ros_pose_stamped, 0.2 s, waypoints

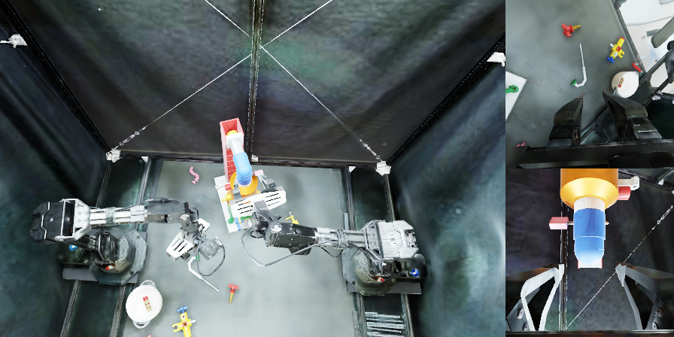R 164 0 401, 83 29 -48, -33 94 0, 61. L -15 176 181, -39 -2 -92, -77 55 32, 33. Camera -207 7 1226, 44 -2 -90, 4 -100 4
right_pose: {position: {x: 0.1636, y: -0.0003, z: 0.4012}, orientation: {x: -0.143, y: 0.847, z: 0.086, w: 0.505}}
right_gripper: {position: 0.0606}
left_pose: {position: {x: -0.0147, y: 0.1759, z: 0.1806}, orientation: {x: 0.466, y: -0.862, z: -0.088, w: 0.180}}
left_gripper: {position: 0.0326}

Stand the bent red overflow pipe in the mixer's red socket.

right_pose: {position: {x: 0.1635, y: -0.0003, z: 0.4011}, orientation: {x: -0.143, y: 0.847, z: 0.086, w: 0.505}}
right_gripper: {position: 0.0620}
left_pose: {position: {x: -0.0391, y: 0.1792, z: 0.1695}, orientation: {x: 0.374, y: -0.899, z: -0.115, w: 0.197}}
left_gripper: {position: 0.0317}
